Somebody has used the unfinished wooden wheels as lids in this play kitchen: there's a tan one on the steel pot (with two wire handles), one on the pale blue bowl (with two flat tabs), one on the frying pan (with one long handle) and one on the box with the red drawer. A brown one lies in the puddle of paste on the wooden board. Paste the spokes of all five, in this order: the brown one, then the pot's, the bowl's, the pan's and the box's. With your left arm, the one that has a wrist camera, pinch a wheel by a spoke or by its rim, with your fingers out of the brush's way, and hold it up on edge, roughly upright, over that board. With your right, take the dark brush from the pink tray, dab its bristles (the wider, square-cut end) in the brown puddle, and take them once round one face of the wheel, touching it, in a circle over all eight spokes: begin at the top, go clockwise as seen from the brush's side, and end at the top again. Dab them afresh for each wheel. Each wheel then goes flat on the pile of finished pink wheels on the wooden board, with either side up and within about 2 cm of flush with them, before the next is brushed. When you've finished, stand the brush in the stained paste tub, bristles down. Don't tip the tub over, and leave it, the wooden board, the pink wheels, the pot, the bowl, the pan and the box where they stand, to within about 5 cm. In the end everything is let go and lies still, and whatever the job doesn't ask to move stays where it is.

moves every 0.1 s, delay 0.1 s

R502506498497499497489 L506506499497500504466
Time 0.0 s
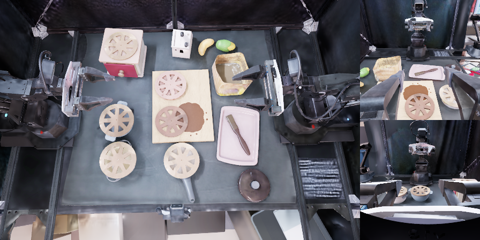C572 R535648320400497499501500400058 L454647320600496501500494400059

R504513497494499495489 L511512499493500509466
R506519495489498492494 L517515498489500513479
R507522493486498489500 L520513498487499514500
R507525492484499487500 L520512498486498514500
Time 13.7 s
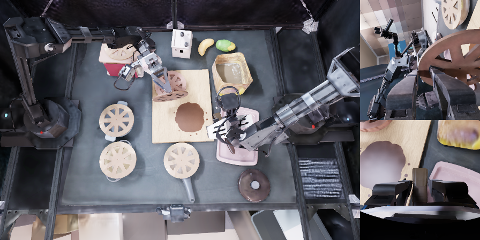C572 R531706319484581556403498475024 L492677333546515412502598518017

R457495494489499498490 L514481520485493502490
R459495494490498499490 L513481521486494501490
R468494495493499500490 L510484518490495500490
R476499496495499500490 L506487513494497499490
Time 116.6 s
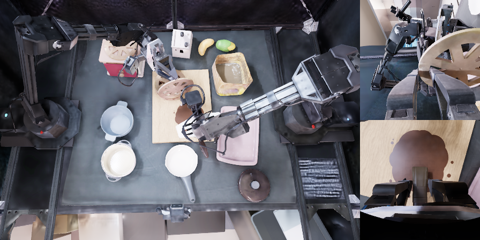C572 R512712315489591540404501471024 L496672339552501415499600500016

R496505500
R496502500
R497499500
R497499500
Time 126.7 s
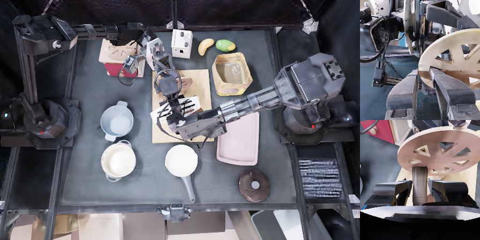C572 R490690332480567571405505468024 L496672340552501415499600500016

R497477497499499506490
R499473498499499506490
R502472499500499506490
R505473500500499505490
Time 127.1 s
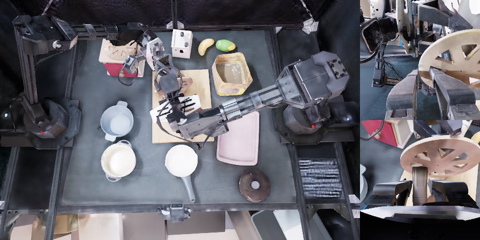C572 R490685332477567570405502468024 L496671340553501415499600500016

R509475501500499504490
R512479503500499503490
R514484503
R511487503
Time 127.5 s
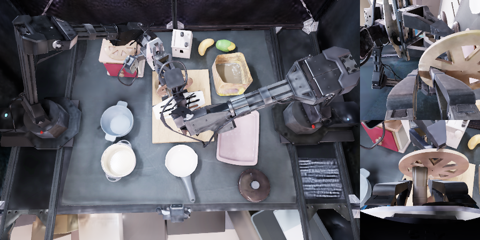C572 R493680333475567570405499468024 L496671340553501415499600500016

R510490503
R510491503
R510491503501500500490
R510492503
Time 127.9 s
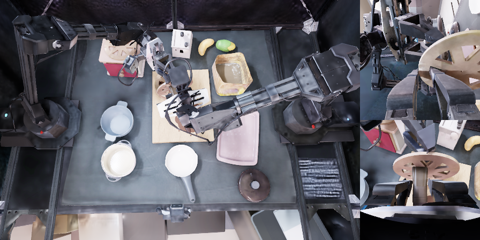C572 R495679333475567570405499467024 L496672340553501415499600500016

R511494503
R510494503
R507494503
R505494502
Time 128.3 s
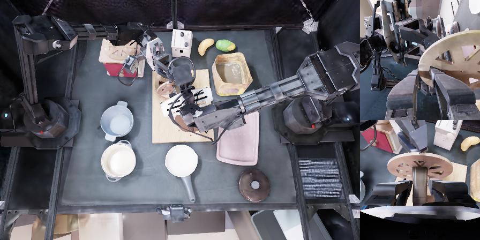C572 R498679334476567570405500468024 L496672340553501415499600501016

R504494502
R503494502
R503494502
R503494502
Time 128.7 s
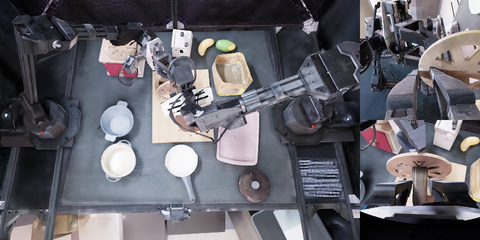C572 R498679334476567570405500467024 L496672340553501415499600500016

R502495501
R501497501
R500498501
hold
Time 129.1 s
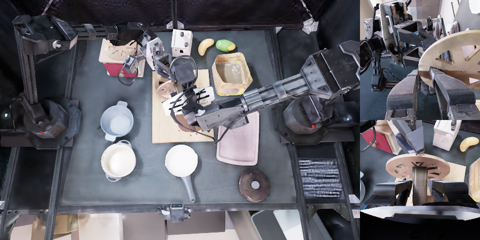C572 R499678334475567570405499467024 L496671340553501415499600500016

hold
R501499496
R503499492
R508504484 L499502505505499501490
R511510475 L497504511511499501490
R517521474499500498490 L495509515516498503490
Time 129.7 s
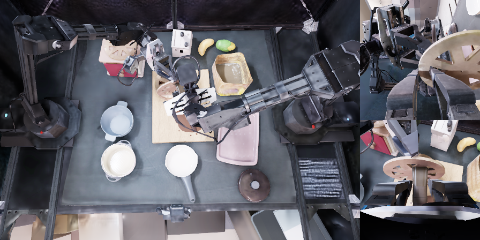C572 R501678333476566572405499470024 L495673339551506414497600506016

R522530475500502497490 L495511516520498504490
R517524482499502497490 L496508516514498503490
R508515488 L497509515515498502490
R503511491499499497490 L496511515518499503490
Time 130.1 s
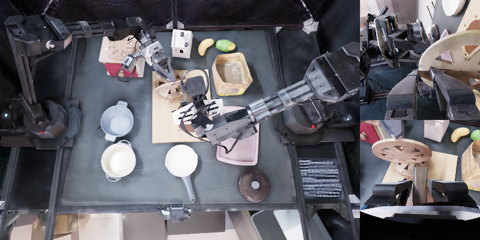C572 R507683329479566572404500473024 L494677341549525416493597524016

R501508492 L496512514522500503490
R501508492 L496512511523501503490
R501508492 L497512509523502502490
R500508493 L498512507523503502490
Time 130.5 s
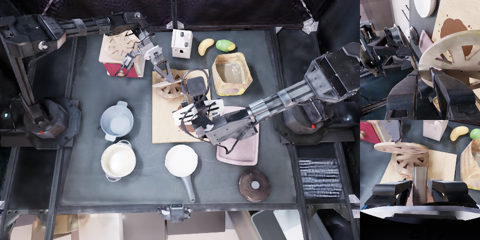C572 R507684328480566572404501473024 L492683343543552426488584552016

R500506495 L498512507523504502490
R500504497 L498511508523504501490
L498511508523504500490
L498512509522504500490
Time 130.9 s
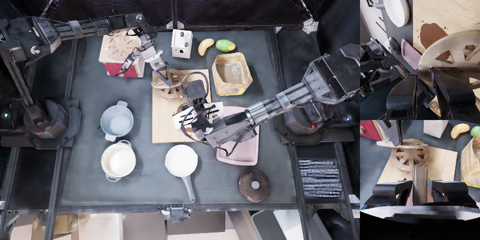C572 R507685327480567572404502472024 L491687343537569438490569572016

L497513508522505501490
L496515507522506501490
L496516506522507501490
L495517507521507501490
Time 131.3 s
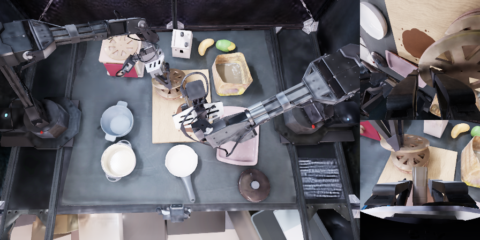C572 R507686327480567572404502472024 L490691344531584456497547588016

L495518507521508501490
L495519508521508501490
L495521507520509501490
L495523507520510501490
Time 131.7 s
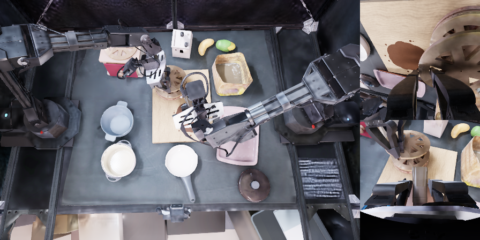C572 R507686327480567572404502472024 L489698344524594477509521597016

L496522507514507501490
L497520507508504501490
L496518507504502501490
L496518508503501502490
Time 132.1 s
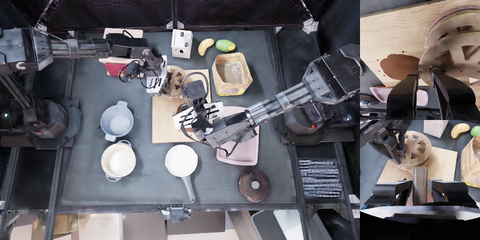C572 R507686327480567572404502472024 L489701344523596485514512598016

L497518507
L496519506
L496518505502501502490
L496517506502501502490
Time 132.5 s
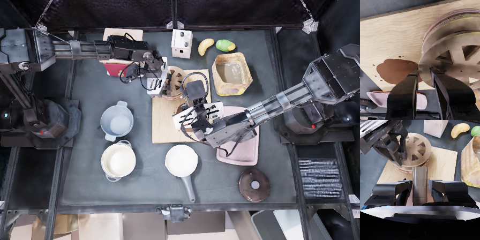C572 R507686327480567572404502472024 L489705344523597487515510598016

L496516505
L496512505
L496511505
L496510505
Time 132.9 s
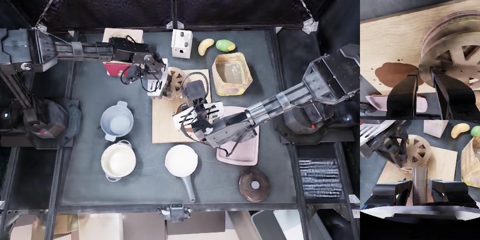C572 R507686327480567572404502472024 L489706344522597488515509598016

L496510505
L496509505
L497507505
L498504504
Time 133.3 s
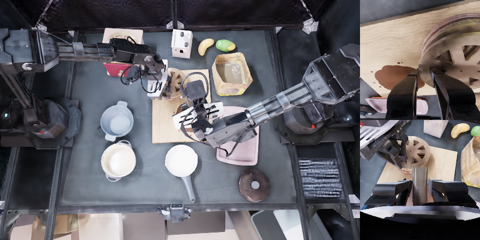C572 R507686327480567572404502472024 L489708344521597488516509598016

L498502504
L499501504
L499500503
hold
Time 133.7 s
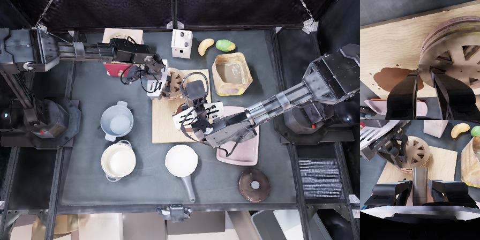C572 R507686327480567572404502472024 L488708345521597488516509598016

hold
hold
L500501499500500500514
L500502498500500500510
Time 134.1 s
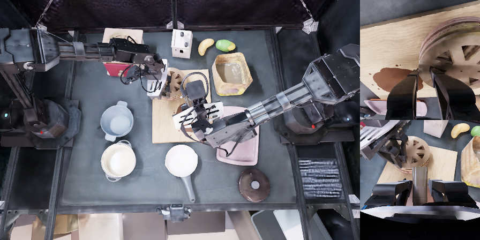C572 R507686327480567572404502472024 L488708345521597488516509598017

L500502498500500500507
L500502498
L500499498
L499496498
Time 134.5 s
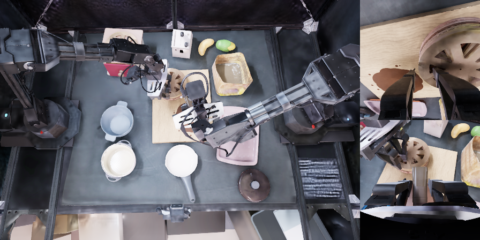C572 R507686327480567572404502472024 L488709345521597488516509598025

L499482498501500498500
L500468499502500496500
L495452505503498493500
L489445510504497491500
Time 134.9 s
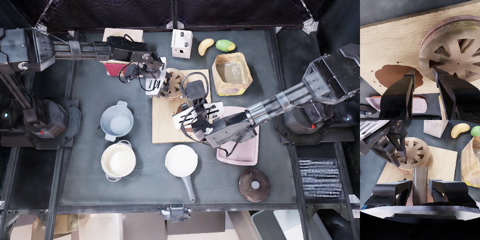C572 R507686327480567572404502472024 L487701345523597490516507598025

L480454518504494492500
L474466524503491495500
L473475525502490497500
L472481525502490498500
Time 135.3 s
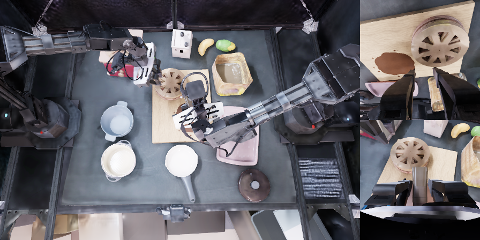C572 R507686327480567572404502472024 L479689352530595496508502600025

L470484526502489499500
L470486526502489499500
L469488527502489500500
L469490527502488500500
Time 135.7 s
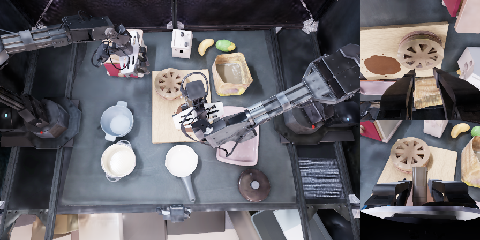C572 R507686327480567572404502472024 L468684361531595502496499600025

L469491527502488500500
L469494526501488501500
L470496525501488501500
L472498523500489501500
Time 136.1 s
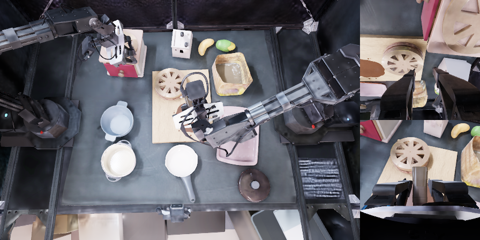C572 R507686327480567572404502472024 L457682370529595508482497598025

L479498517500491501500
L486505512500494501500
L491510507500496501500
L493512505499497501500
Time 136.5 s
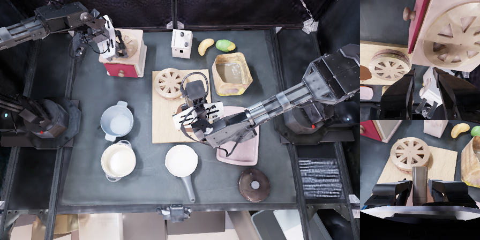C572 R507686327480567572404502472024 L451684375527596510474497596025

L495511505
L496511504499498501500
L497511504
L497510503499499501500
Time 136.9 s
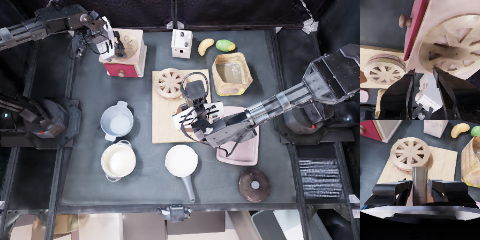C572 R507686327480567572404502472024 L449687376526596511472497596025

L497510503
L497510503499498501500
L498507502
L499504501
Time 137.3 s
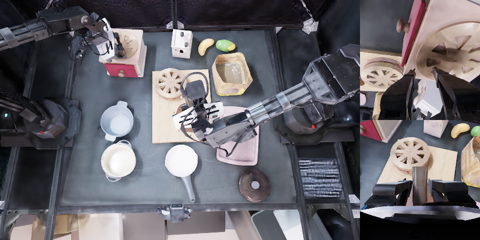C572 R507686327480567572404502472024 L448689377525596510470497596025

L499503501
L500502501
L500502500
hold
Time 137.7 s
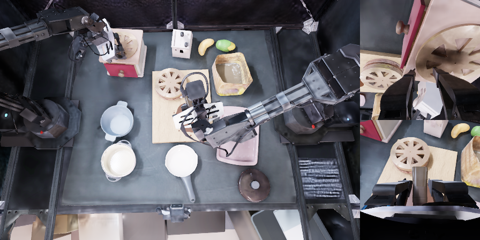C572 R507686327480567572404502472024 L448690377525596510470498595025

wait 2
L501501499499500499500
L502501498499499498500
L502501499
hold
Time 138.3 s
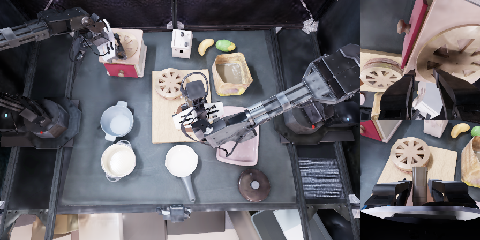C572 R507686327480567572404502472024 L448690377526596510469499595025

hold
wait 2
L499502499
L500504499500500501500
L500505499
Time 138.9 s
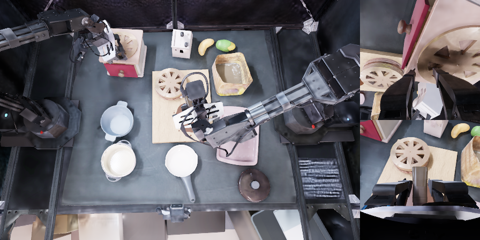C572 R507686327480567572404502472024 L448691377526596509469499595025

L500505499499501502500
L500504499
L500503499
hold
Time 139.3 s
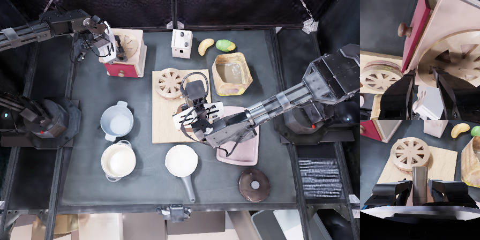C572 R507686327480567572404502472024 L448692376525596509469500595025

hold
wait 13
L501501500500500500475
L501501500500500500475
L501501500500501500485
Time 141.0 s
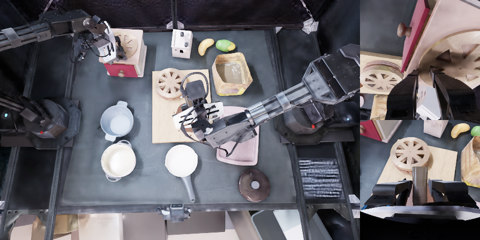C572 R507686327480567572404502472024 L448692377525596509469499595016

L500502499499501501486
L500501499499500501486
L501489500500500499490
L501477499499499498490
L504463499497496493490
L507453501497493487490
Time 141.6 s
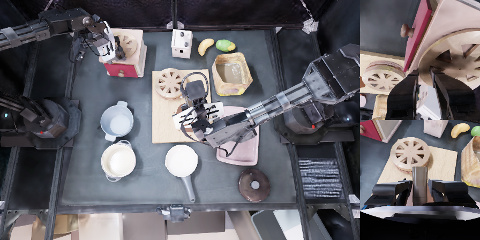C572 R507686327480567572404502472024 L448688375526596506468503595016

L506461502497493488490
L509461499495494487490
L513457495491495485490
L512464497493496488490
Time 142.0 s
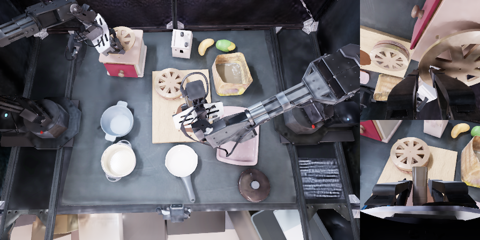C572 R507686327480567572404502472024 L450677374539592500462516591016

L516467493491498488490
L521468488487499487490
L525471484483500487490
L527476483481501488490
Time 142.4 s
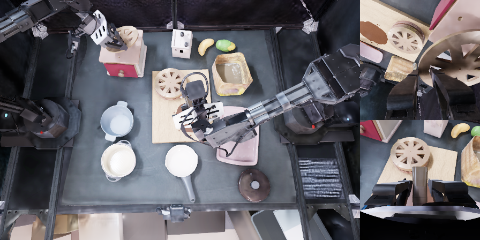C572 R507686327480567572404502472024 L456669369551585487464535586016

L527482482480503490490
L526485483480503491490
L525488484480503491490
L525490484479503492490
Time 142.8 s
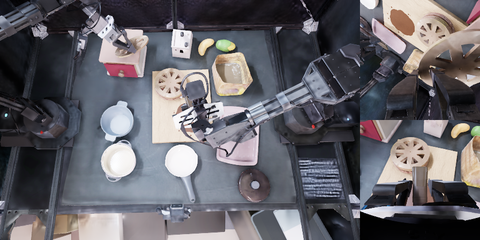C572 R507686327480567572404502472024 L464667363558574465471559576016

L525491485479503492490
L524492484479504492490
R501507497498499499490 L524492483479504493490
R503514493495498497490 L524493482479505493490
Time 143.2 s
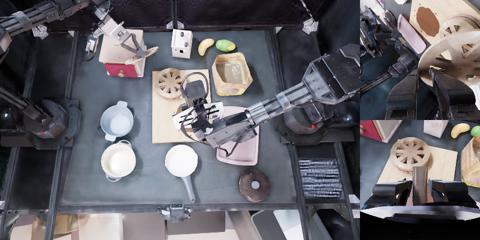C572 R507686326480567571404501472024 L472667358561557445479578558016

R504521489491498496490 L525493480479505493490
R505525488488498495490 L525494480479505493490
R505528488485499495490 L526494479479505493490
R506529488483500495490 L527495480479506493490
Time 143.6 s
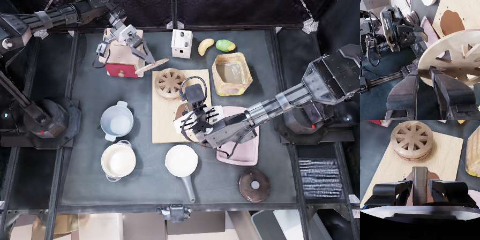C572 R508693321481577561405502468024 L480669352560537429487592536016

R506531490482502496490 L528496478479506494490
R505530492483503496490 L526496479480506494490
R504523495488502497490 L520494484486504495490
R504520498492502497490 L517494487490504495490
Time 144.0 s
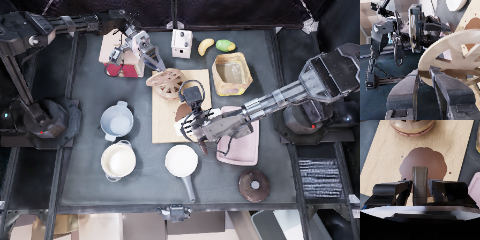C572 R509702317485588545405500469024 L488671345557516419493599514016

R503519498495501498490 L516493489493503495490
R503518500496502498490 L514494489494503496490
R503515501497502498490 L512493489495503496490
R503513502497502498490 L510492491496502496490
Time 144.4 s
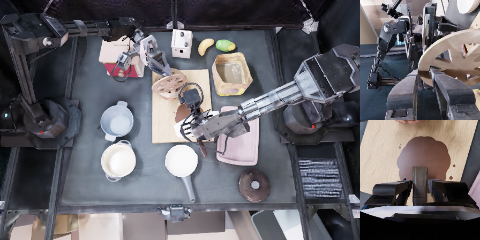C572 R510708315487590541405500469024 L492673342555508417495600506016

R503512502497501498490 L509491493497502496490
R503511502498501498490 L509492493497502496490
R502511502498501499490 L509493492496502497490
R502511501 L509492492497502496490
